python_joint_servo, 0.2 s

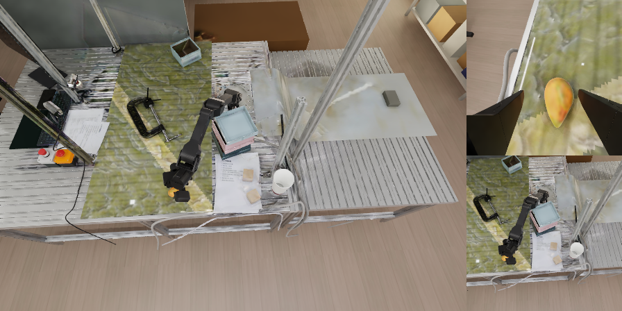R joints -21 144 127 -45 24 50, 273 527 72, 53 26 -81, 28 -95 -12, 72. Camera 2 865 1084, 0 -45 -89, -100 0 0
arm.servo_j([-0.362, 2.514, 2.216, -0.790, 0.412, 0.864])
arm.gripper.move(0.072)

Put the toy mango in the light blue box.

arm.servo_j([-0.369, 2.584, 2.212, -0.776, 0.398, 0.872])
